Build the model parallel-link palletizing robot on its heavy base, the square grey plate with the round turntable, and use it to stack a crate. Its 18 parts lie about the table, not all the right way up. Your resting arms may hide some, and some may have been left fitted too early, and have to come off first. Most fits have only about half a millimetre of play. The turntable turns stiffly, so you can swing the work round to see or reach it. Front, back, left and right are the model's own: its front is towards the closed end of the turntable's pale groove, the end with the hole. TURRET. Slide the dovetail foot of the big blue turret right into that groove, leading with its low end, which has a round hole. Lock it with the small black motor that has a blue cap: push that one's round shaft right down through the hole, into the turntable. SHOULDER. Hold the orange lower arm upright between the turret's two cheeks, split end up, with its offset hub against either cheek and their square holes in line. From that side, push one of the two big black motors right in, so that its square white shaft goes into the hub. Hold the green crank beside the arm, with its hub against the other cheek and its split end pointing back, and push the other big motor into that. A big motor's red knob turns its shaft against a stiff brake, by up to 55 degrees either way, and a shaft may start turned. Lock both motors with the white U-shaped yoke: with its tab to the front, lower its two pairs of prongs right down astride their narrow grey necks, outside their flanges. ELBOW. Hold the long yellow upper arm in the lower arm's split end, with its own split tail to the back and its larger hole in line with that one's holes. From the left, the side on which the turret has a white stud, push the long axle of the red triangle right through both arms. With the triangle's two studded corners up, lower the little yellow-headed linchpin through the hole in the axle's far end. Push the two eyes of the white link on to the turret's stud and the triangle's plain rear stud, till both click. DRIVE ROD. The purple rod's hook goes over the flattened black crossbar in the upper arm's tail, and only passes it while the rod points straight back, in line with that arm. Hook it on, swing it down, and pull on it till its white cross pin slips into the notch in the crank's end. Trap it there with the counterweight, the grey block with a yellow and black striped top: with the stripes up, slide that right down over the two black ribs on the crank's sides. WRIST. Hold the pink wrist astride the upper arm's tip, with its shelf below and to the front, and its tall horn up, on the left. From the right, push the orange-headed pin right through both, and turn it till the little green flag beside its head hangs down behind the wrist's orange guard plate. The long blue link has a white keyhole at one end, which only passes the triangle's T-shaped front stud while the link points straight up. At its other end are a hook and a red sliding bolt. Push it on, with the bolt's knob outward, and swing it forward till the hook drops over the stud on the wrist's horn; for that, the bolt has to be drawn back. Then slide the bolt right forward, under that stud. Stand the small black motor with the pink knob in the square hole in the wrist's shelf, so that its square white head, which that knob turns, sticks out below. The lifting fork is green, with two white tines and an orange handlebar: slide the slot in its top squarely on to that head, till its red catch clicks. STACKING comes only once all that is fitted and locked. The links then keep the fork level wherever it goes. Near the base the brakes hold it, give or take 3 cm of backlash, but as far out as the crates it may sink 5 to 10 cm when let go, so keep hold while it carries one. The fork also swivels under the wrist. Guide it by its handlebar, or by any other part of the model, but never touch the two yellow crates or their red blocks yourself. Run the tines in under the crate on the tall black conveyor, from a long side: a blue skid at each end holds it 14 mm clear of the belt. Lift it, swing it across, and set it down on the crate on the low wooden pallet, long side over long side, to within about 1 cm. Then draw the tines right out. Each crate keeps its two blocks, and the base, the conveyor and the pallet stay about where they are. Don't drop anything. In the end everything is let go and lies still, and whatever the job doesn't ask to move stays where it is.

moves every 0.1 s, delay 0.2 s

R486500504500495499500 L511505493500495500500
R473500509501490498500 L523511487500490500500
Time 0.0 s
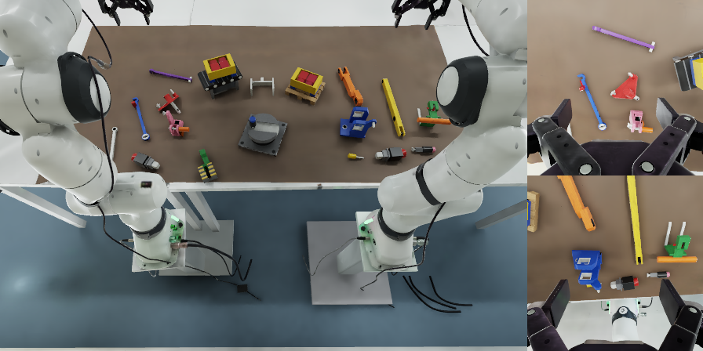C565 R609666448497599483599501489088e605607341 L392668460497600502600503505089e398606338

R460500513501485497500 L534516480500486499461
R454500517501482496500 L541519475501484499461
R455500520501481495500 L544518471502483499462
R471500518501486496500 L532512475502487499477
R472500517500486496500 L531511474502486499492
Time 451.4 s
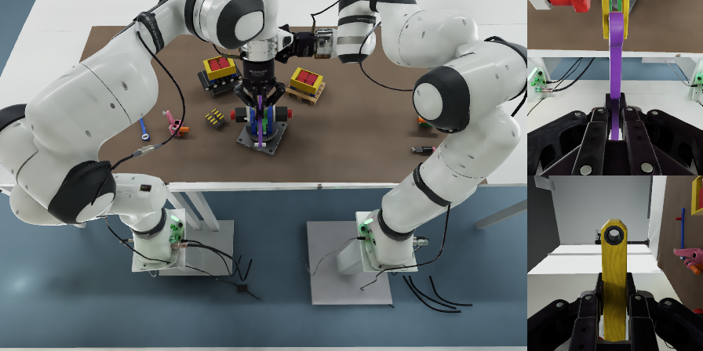C565 R491671440400500499501600499023e594609345 L495668370501596473600500502010e412608303

L498502501
L498502500
L498503499
L498503499
L499503499
L499502499
L499502499
L499502499
L499502499
L499502499
L499502499
L499502499
L499502499
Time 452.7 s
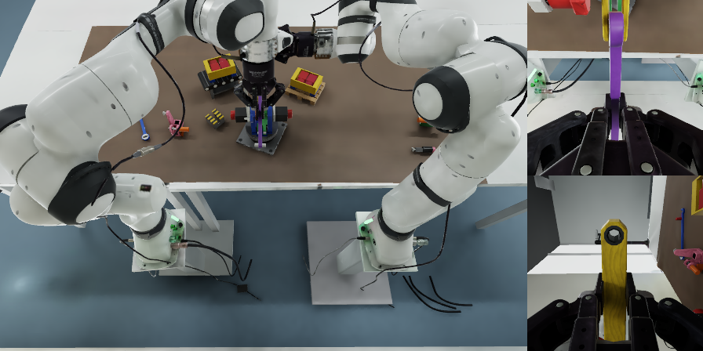C565 R491671440400500499501600499023e594609345 L495668370501596473600500501010e412608303

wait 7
L499502500
L499502499
L499503498
L499502498
L500501498
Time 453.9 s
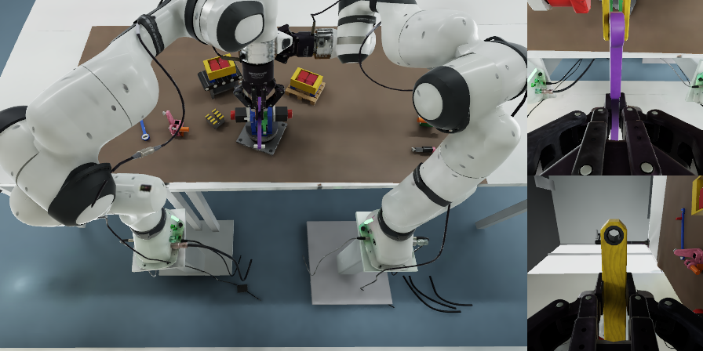C565 R491671440400500499500600499023e594609345 L494669369500596473600500501010e412608302

L502498500
L503497500
L503498501
L503498501
L503499502
L503499503
L502500503
L502500503
L501500502
L501500501
L501500501
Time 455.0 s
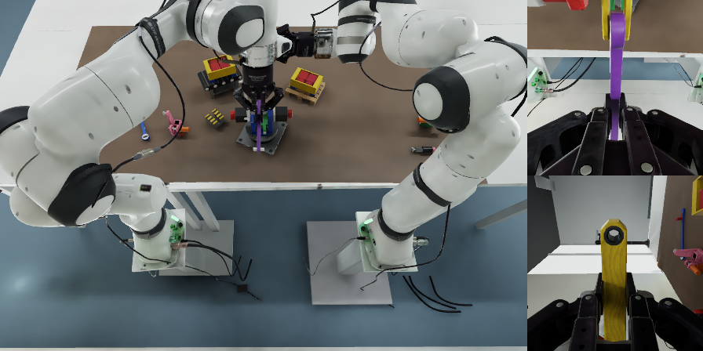C565 R491671441400500499500600499023e594609344 L494671369500596472600501501010e412608302

L502500500
L502501500
L503501500
L503501501
L503501502
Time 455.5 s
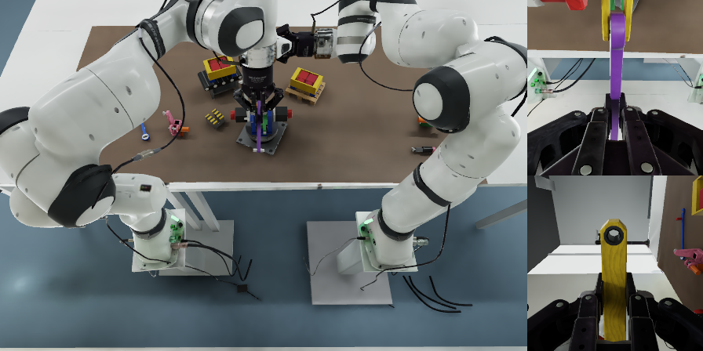C565 R491671441400500499500600499023e594609344 L494672369500596473600501502010e412608302

L503500502
L502500503
L502500503
L501501503
L502501502
L502501501
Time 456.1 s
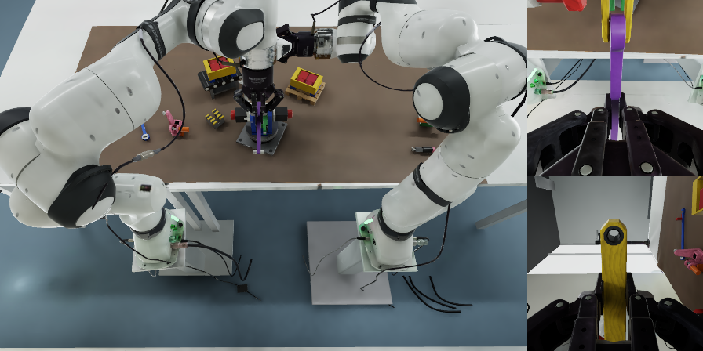C565 R491671441400500499500600499023e594609344 L494673369500596473600501502010e412608302

L502500501
L502500501
L502499501
L502499501
L502499501
L502499501
L502499501
L502498501
L502498501
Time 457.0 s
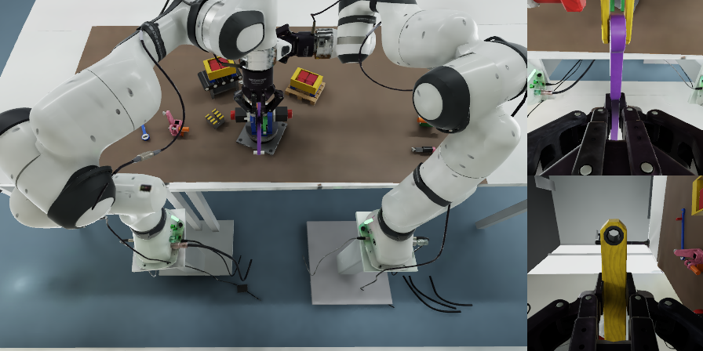C565 R491671441400500499500600499023e594609344 L494673369500596473600501502010e412608301

L502498501
L501498501
L500497501497500500490
L499495500493500500490
L499493501490500500490
L499491501487500500490
L498490502485500501490
L498488503484501501490
L500492503491501501490
L501497504499500501490
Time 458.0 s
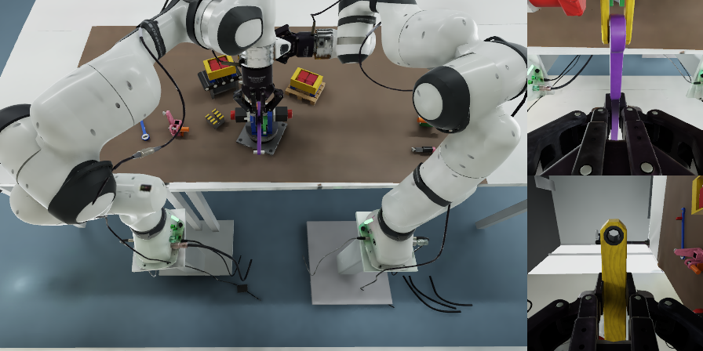C565 R491671440400500499500600499023e594609344 L494673368501595468600499501010e412608303

L501498504
L500496504497500502490
L498493504492500502490
L498494504492500502490
L498494504492500502490
L498495503492500502490
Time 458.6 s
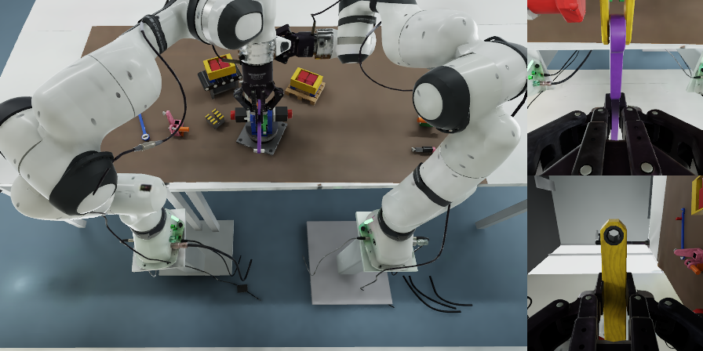C565 R491671440400500499500600499023e594609345 L494672369501593464600499501010e412607307

L498496503493500501490
L498497502494500501490
L498498501494500501490
L499498501494500502490
L499499502494500502490
L499499502494500502490
L499500503494500502490
L499500503494500502490
L499501504494500502490
L498501504494500502490
L498501504495500502490
L498502503495500502490
L498502503495500502490
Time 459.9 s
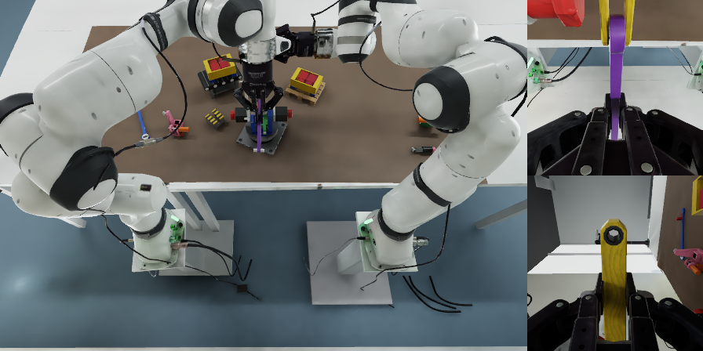C565 R491671441400500499500600499023e594609345 L494672369501592462600499501010e412607309

L498502503495500502490
L498502503495500502490
L498502503495500502490
L499502503495500501490
L499500503496500501490
R500500500 L500500500500500500490
L500500500500500500490
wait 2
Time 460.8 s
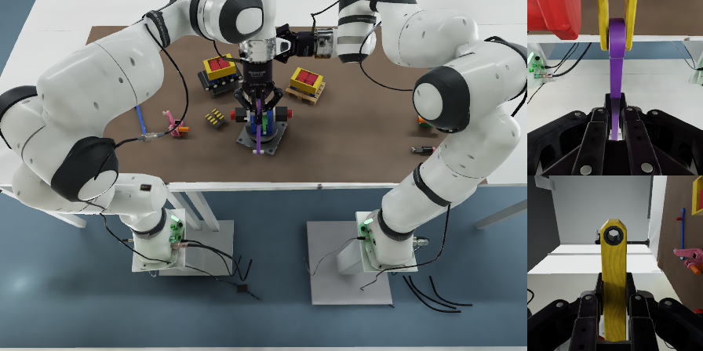C565 R491671441400500499500600499023e594609345 L494673368500590457600500500010e412606312

hold
L500497500499500500490
L501495499496499500490
L501494499494499499490
L501492499492499499490
L501493500493499499490
L501494500495500500490
L501495501497500500490
L501496501
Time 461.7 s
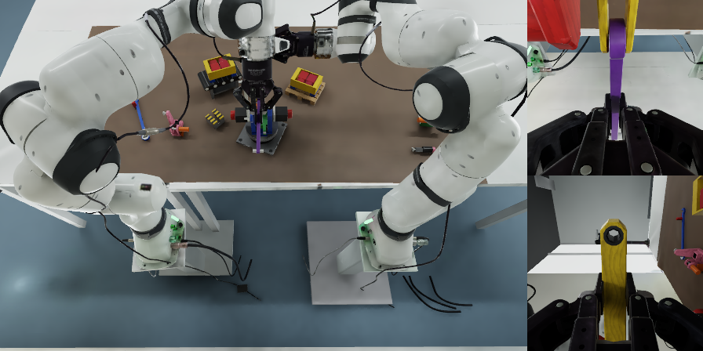C565 R491671440400500499500600499023e594609344 L493673368501588452600499500010e412606315

L501497500
L501497499
L501498499
L502498498
L502498498
L503499498
L503499499
L503499499
L502500500
L502500500
L502500500
L502500500
L502500500
L502500500
L502500500
L502500500
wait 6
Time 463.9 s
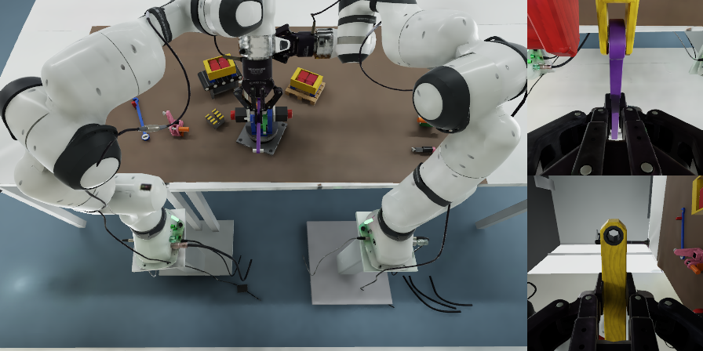C565 R491671440400500499501600499023e594609345 L494673368500587450600500500010e412606317

hold
L501502500504499500490
L501504500507499500490
L500506501511499500490
L498508501514500500490
L495509501517500500490
L492510501519500501490
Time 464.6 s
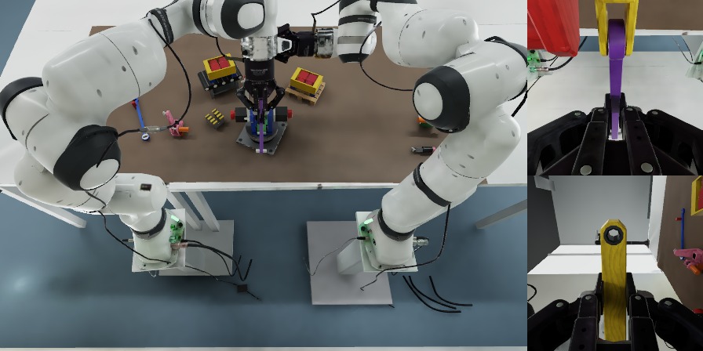C565 R491671441400501499501600499023e594609345 L496674369502588453600499501010e413606316

L491511502520501501490
L490512502520501502490
L489512503520502502490
L489511503520502502490
L488511504520503502490
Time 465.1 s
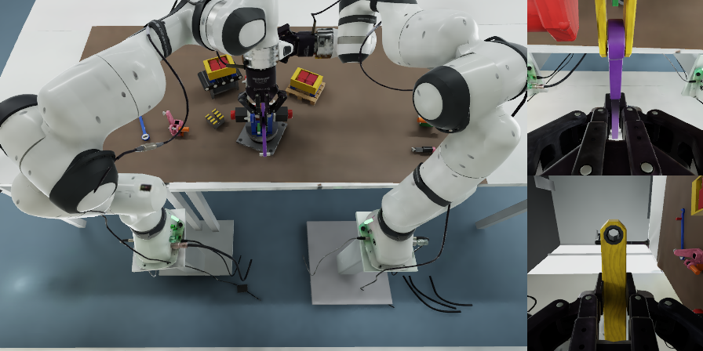C565 R491671441400501499501600499023e594609345 L497677369503594467600498503010e412607306

L488511504520503502490
L488510505519503502490
L488510505519503502490
L487507504515503502490
L487505503511503502490
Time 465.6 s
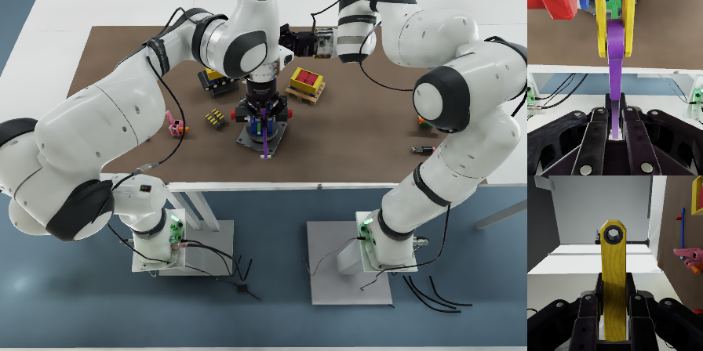C565 R491671441400501499501600499023e594609345 L497680370503599484600498503010e412610296

L487503502508503502490
L488501502506503502490
L488501502505503502490
L488501502505503502490
L488501502505503502490
